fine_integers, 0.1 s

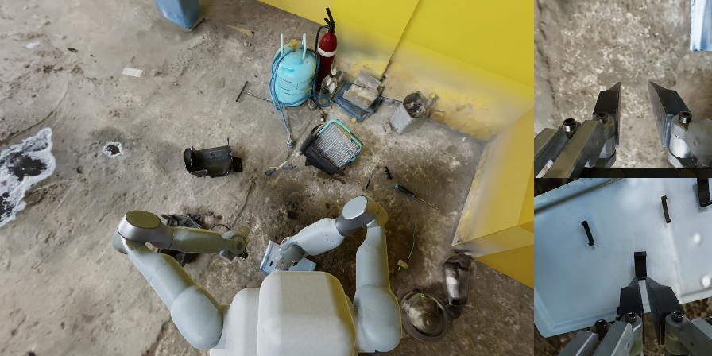R 256 -34 74, 0 0 -100, 63 77 0, 8. L 258 198 173, 0 1 -100, -44 -90 -1, 23. Camera 53 53 1548, 40 2 -92, 2 -100 -1
25600,-3402,7367,10550,29544,-32,814,25769,19750,17334,-30553,7019,33,2271

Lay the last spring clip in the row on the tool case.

23596,-2498,7062,9607,29929,-70,112,25753,19756,17334,-30549,7026,28,2276
